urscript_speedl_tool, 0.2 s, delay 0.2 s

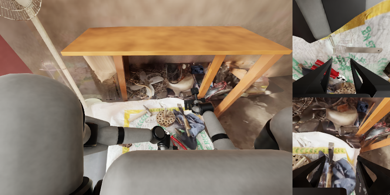R 334 610 538, 11 66 75, 98 -18 2, 89. L 111 695 204, 1 100 -1, -98 1 22, 50. Base. Camera 761, 0 72 70, 100 0 0

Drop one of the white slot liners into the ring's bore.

speedl(in_tool([0.000, 0.000, 0.000, 0.00, 0.00, 0.00]), a=5) # right
rq_move(3) # right
speedl(in_tool([0.034, 0.023, 0.061, -0.09, 0.07, -0.03]), a=5) # left
rq_move(111) # left
set_base([0.000, 0.000, 0.00])
